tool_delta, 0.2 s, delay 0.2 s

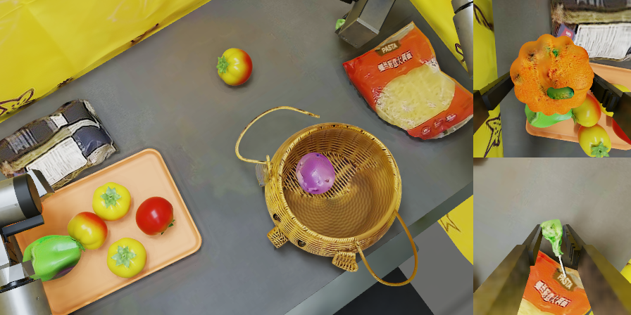R 205 1031 530, -24 96 12, 46 1 89, 24. L -376 996 168, -16 97 20, 82 2 57, 73. Camera 1116, 0 97 25, 100 0 0

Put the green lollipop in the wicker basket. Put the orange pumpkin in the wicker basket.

R531442458505503511476 L500500500500500500478
